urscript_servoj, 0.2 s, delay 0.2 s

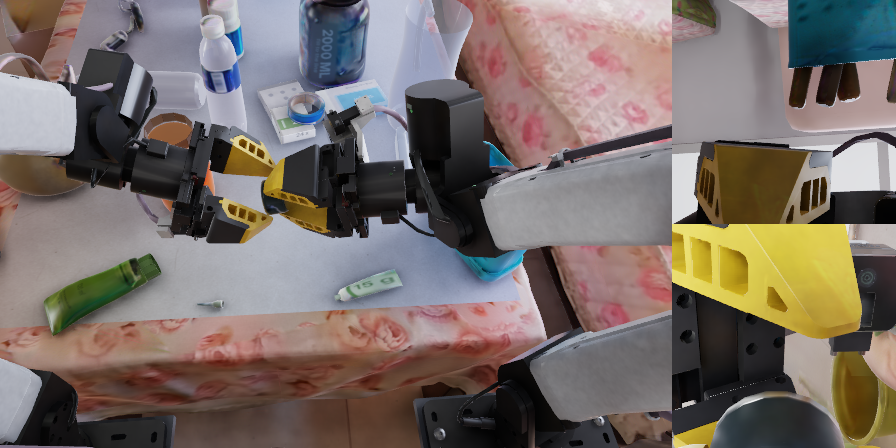R joints 22 78 23 28 -57 58, 226 8 205, 13 96 -24, 13 -26 -96, 39. L joints -11 89 43 -26 71 -103, 238 29 193, -8 -94 -32, 99 -12 11, 59. Camera -91 -1 608, 57 -9 -82, -8 -100 6
servoj([0.3760, 1.3643, 0.3967, 0.4961, -0.9966, 1.0071]) # right
rq_move(149) # right
servoj([-0.2005, 1.5599, 0.7588, -0.4492, 1.2382, -1.7961]) # left
rq_move(96) # left

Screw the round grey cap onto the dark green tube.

servoj([0.3783, 1.3706, 0.3990, 0.4733, -0.9446, 1.0203]) # right
rq_move(178) # right
servoj([-0.1500, 1.5728, 0.8098, -0.6513, 1.2763, -1.5935]) # left
rq_move(88) # left
